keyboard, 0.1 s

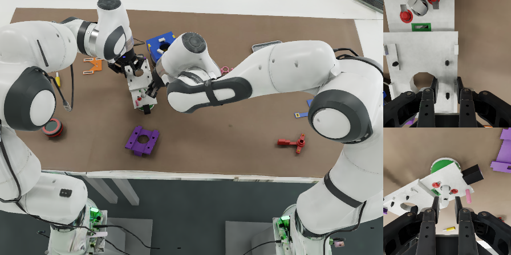R -134 909 602, -45 88 14, -31 0 -95, 26. L -225 961 710, 1 100 0, -97 1 -24, 30. Camera 1031, 2 90 44, 100 -2 0

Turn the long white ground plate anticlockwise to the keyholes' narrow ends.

R> a1 f2 w1 L> x30
